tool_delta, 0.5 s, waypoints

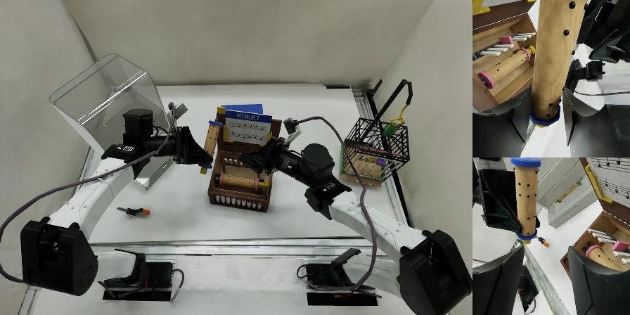R 25 628 365, -82 7 56, 42 75 52, 51. L -91 638 369, 92 31 25, 39 -78 -48, 35. Camera 882, -1 87 50, 100 1 0

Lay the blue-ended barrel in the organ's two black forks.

R515471493530499504501 L496536516477508498465
